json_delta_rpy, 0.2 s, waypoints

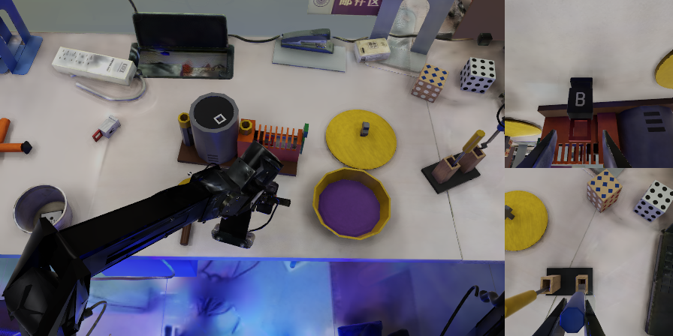R 431 -475 199, 49 21 -84, 40 -92 1, 15. L 355 -2 74, 48 -14 -87, 29 96 0, 43. Camera -11 8 840, 47 -2 -88, -2 -100 1

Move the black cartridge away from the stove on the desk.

{"right": {"position": {"x": 0.7, "y": 0.0, "z": -0.4}, "rotation": {"roll": 0.1, "pitch": -0.4, "yaw": 0.1}, "grip": 0.00}, "left": {"position": {"x": -0.7, "y": 0.1, "z": -0.7}, "rotation": {"roll": 0.1, "pitch": -0.1, "yaw": -0.2}, "grip": 0.50}}
